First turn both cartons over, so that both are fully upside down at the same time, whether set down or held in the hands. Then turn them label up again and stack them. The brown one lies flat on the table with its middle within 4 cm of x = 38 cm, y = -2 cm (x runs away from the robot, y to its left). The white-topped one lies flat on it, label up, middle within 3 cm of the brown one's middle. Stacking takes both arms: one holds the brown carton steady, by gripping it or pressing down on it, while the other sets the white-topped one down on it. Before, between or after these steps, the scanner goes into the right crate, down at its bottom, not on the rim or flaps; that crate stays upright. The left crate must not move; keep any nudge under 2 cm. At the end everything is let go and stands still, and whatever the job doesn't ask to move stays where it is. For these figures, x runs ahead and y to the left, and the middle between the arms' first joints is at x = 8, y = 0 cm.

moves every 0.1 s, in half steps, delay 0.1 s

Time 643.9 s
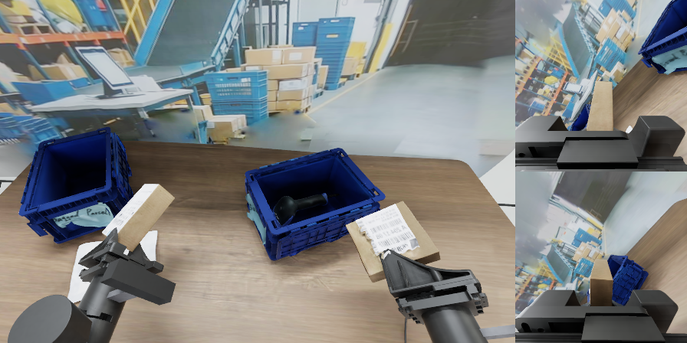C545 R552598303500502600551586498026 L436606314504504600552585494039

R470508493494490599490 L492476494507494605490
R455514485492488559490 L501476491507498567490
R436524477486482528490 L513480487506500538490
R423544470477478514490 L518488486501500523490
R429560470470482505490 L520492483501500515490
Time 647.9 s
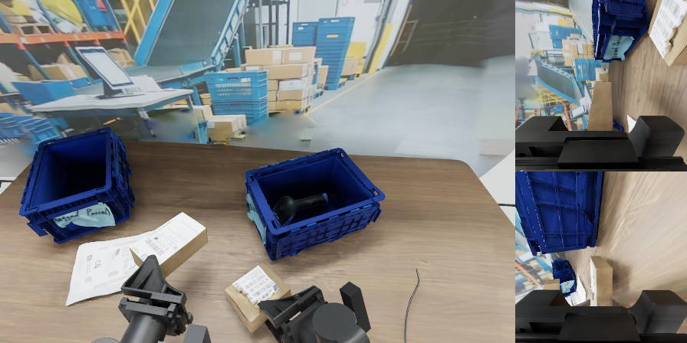C545 R503638289456557569532582453039 L451613304516515598499599485039

R536512448477500487484 L496508495496498506490
R528514457476500485489 L496508495496498506490
R522516470479500488509 L496508495495498504490
R519514473484500490478 L496506495495498504490
R517514475484500490480 L499504496
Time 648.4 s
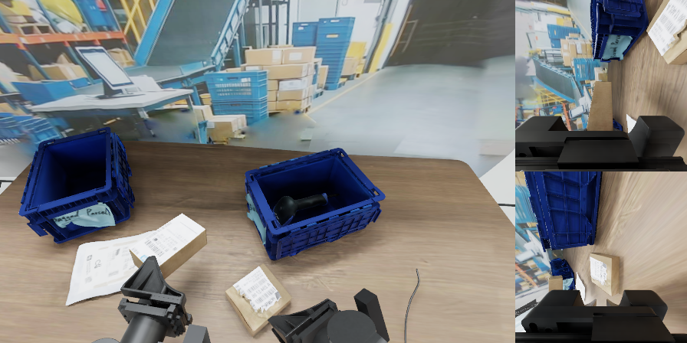C545 R506633284457562566534578448013 L451614304515516597498599484039

R516508478487500492494
R513502483489500493500
R513500483492500494500
R513502483492500494500 L500494500
R514504485492502494500 L501494502
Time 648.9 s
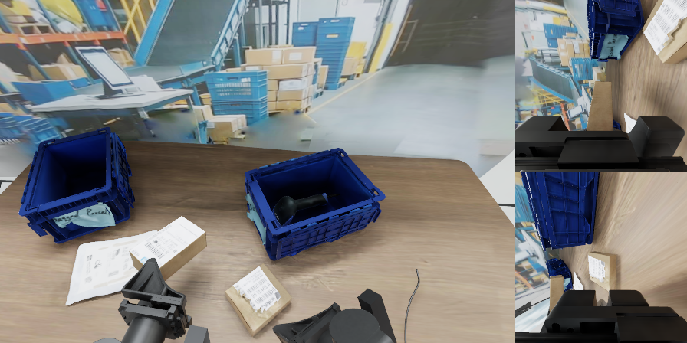C545 R507631282459565563536576445000 L451615303515518597497598482039

R513508487492502494500 L501494502
R511512490492502496500 L501492502
R510516491494502496500 L501492502
R508514493495502497500 L501494502
R508512493 L501492502
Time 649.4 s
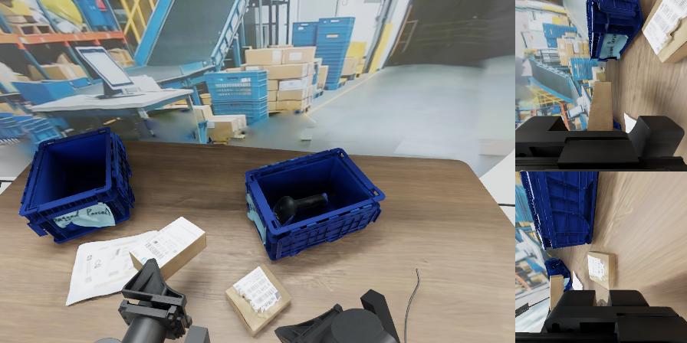C545 R508630281459567562537574444000 L450615303514519597497598482039

R508512493 L501492502
R508512493 L501492502
R507514496 L501492502
R507514496 L501492502
R507514496 L501492502
R507514496 L501492502
R507514496 L501492502
R507514496 L501492502
R507514496 L501492502
R506512494 L501492502
R504512494 L501494502
